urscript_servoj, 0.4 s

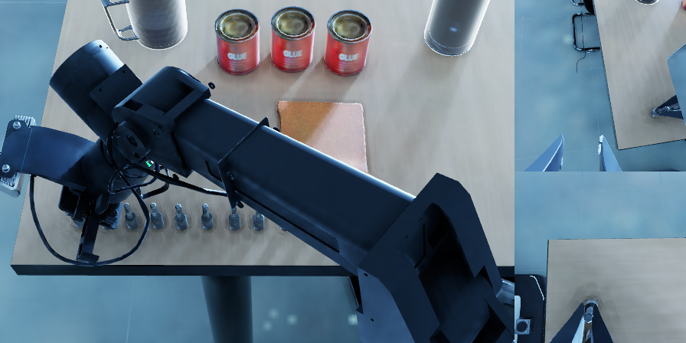R joints 50 145 131 -46 -18 -32, 338 200 46, 3 56 -83, 100 -4 0, 5. L joints 11 60 39 -25 14 16, 303 320 131, 70 -10 -71, -15 -99 0, 28. Camera -6 -11 698, 52 2 -86, 3 -100 0
servoj([0.8753, 2.5325, 2.2862, -0.7964, -0.3207, -0.5627]) # right
rq_move(239) # right
servoj([0.1954, 1.0505, 0.6833, -0.4294, 0.2388, 0.2748]) # left
rq_move(170) # left

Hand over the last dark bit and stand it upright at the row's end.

servoj([0.8748, 2.5284, 2.2597, -0.7760, -0.3219, -0.5624]) # right
rq_move(195) # right
